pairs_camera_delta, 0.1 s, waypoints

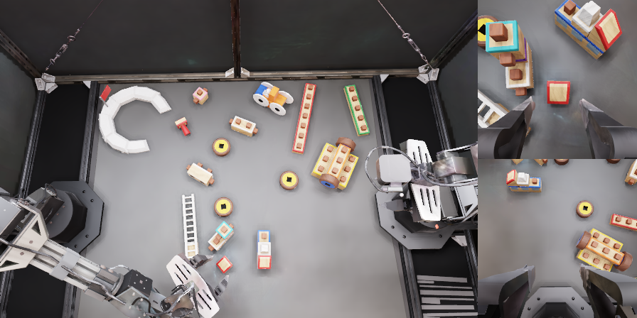R 294 66 700, -42 29 86, -2 -95 31, 51. L -53 268 826, 39 -4 92, 67 70 -25, 51. Camera 925, -1 -31 -95

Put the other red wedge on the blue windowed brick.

R: position x=-2 y=+1 z=-3 rotation rx=-0.4 ry=-0.7 rz=-0.6 grip=+1 | L: position x=+8 y=+2 z=+0 rotation rx=+0.1 ry=+1.1 rz=+0.7 grip=+1
